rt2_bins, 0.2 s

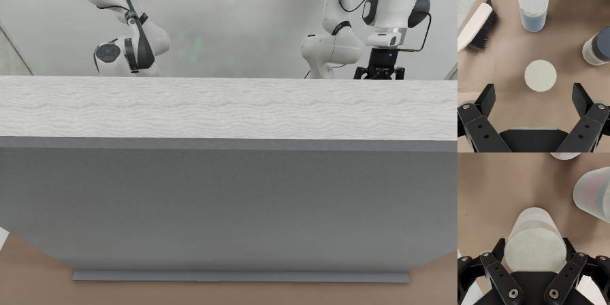R 351 -383 84, 0 0 -100, 98 -18 0, 87. L 372 448 274, 47 0 -88, 1 -100 0, 88. Camera 1055 -30 879, -60 0 -80, -1 100 1

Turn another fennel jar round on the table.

0 128 128 128 128 128 128 0 128 128 128 128 128 128 0
